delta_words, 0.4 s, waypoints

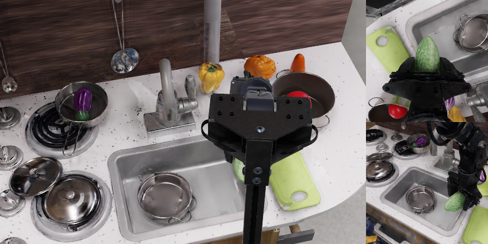R 105 813 578, -1 100 -1, -99 0 16, 43. Camera 937, 0 78 62, 100 0 0

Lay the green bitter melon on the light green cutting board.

R right 55 up 5 away 1 tipaway 1 ccw 7 close 7
